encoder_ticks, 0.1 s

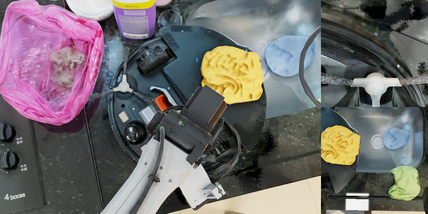R joints -12 78 97 -83 -7 -12, 279 -288 303, 45 3 -89, 3 -100 -1, 98. L joints -48 107 78 -62 1 110, 225 -3 66, -2 0 -100, -38 92 1, 35. Camera 163 40 790, 23 -6 -97, -23 -97 0
1914,2930,3154,1100,1974,1916,98,1502,3270,2938,1346,2057,3296,35

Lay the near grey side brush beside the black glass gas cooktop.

1914,2930,3154,1100,1974,1916,98,1502,3268,2930,1353,2051,3292,36
